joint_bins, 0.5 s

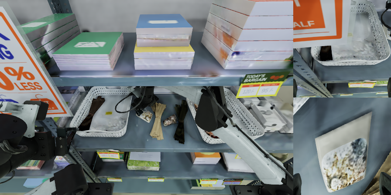R joints 49 155 152 -76 2 2, 365 106 53, 15 12 -98, 73 -68 3, 84. L joints -54 9 52 -90 -41 -36, 110 347 235, 83 -3 -55, -3 -100 1, 97. Camera -99 77 550, 75 2 -67, 2 -100 -2

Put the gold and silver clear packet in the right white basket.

126 125 121 132 124 123 214 128 128 128 128 128 128 254
